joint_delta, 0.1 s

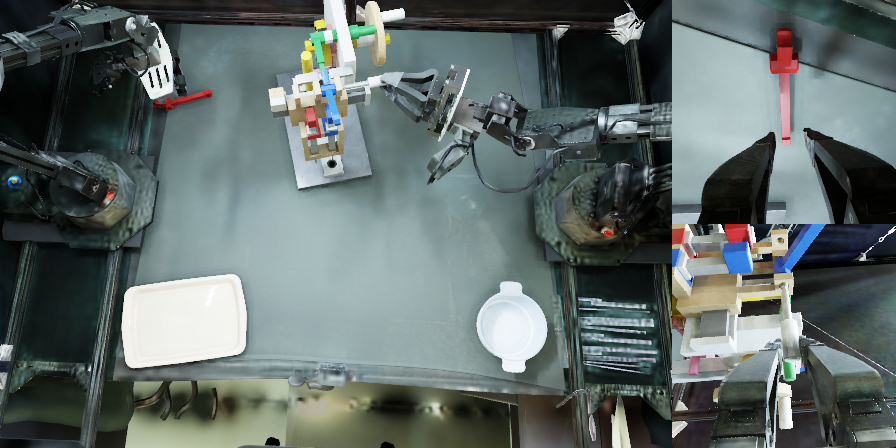R joints -13 -20 54 10 -35 -98, 111 -62 286, 30 96 0, 1 -1 100, 12. L joints 65 -11 48 -7 45 -131, 231 331 53, 5 -12 -99, 94 33 1, 21. Camera -303 -5 972, 27 2 -96, 4 -100 -1

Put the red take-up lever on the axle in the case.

R500500500500500500488 L497526510494467512499
